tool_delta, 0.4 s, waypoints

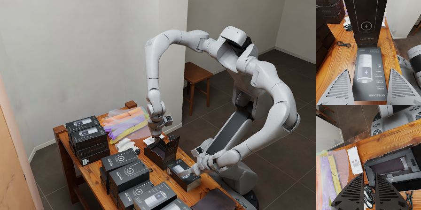R -17 1225 1429, -4 93 37, 34 36 -87, 32. L 162 1257 1209, -39 75 53, 80 0 59, 113. Base. Head 0 49. Camera 1353, 0 56 83, 100 0 0

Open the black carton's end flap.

R498499509503493490499 L500500500500500500501 B500500500 E500499
